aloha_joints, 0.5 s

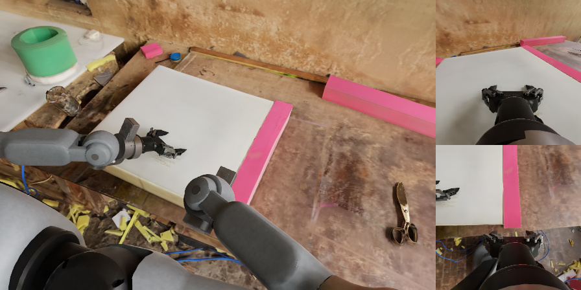R joints -131 -4 66 140 135 -17 64, 282 -295 106, 26 -4 -96, -18 -98 -1, 101. L joints 21 -55 51 -104 -76 21 -42, 537 -61 88, 69 -43 -58, -53 -85 0, 102. Camera -31 -373 883, 59 17 -79, 28 -96 0
[0.361, -0.956, 0.887, -1.819, -1.330, 0.368, -0.735, 1.00, -2.285, -0.071, 1.147, 2.444, 2.356, -0.296, 1.115, 0.99]

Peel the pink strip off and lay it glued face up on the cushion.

[0.369, -0.955, 0.897, -1.804, -1.345, 0.384, -0.731, 1.00, -2.365, -0.171, 1.107, 2.353, 2.292, -0.226, 1.000, 0.92]
